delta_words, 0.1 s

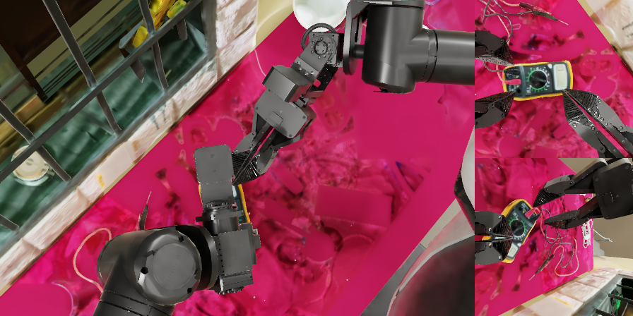R -1 900 277, -55 57 -61, -74 0 67, 0. L -17 905 178, 0 97 25, 99 -3 12, 40. Camera 978, 0 94 33, 100 0 0

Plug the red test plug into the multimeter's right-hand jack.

R right 0 tipaway 0 L right 1 tipaway 0 close 11
